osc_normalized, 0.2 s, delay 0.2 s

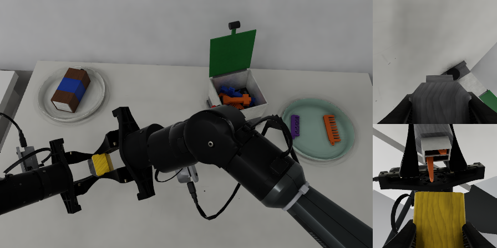R 271 181 229, -6 78 -62, -85 -37 -38, 34. L 313 240 106, 58 -57 -58, 80 30 51, 39. Camera 89 31 688, 50 4 -86, 7 -100 0

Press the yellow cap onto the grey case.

[0.026, 0.033, -0.071, -0.007, -0.003, -0.001, 1.00, 0.000, 0.000, 0.000, 0.005, 0.004, 0.006, 1.00]
